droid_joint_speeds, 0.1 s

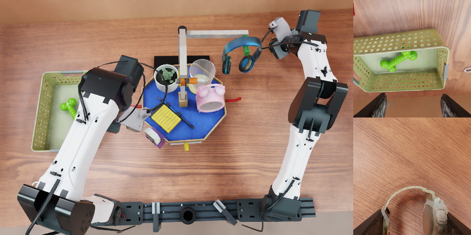R joints -13 148 125 -35 -14 -45, 610 -363 39, 56 10 -82, 49 -84 24, 52. L joints -19 89 87 -91 -25 80, 260 235 221, 8 41 -91, -98 17 -1, 49. Camera 33 31 895, 32 0 -95, -2 -100 -1

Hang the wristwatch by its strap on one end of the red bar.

[-0.01, -0.44, -0.50, -0.01, -0.04, 0.00, 0.87, 0.32, 0.08, 0.11, 0.00, 0.03, -0.15, 0.46]
